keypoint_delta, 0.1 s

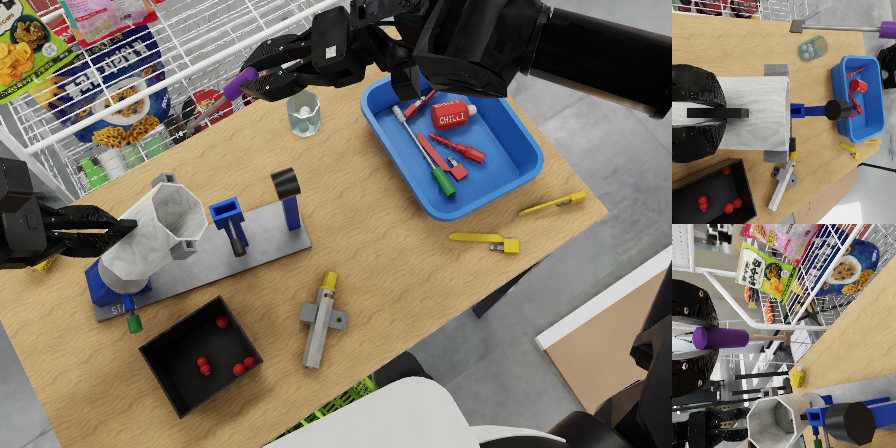R -118 746 477, -88 47 -1, 2 0 -100, 22. L -306 846 295, 63 73 25, 33 3 -94, 10. Camera 1077, 0 94 34, 100 0 0

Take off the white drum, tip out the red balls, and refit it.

R500500500501500478500500522 L495527501506490514511491495
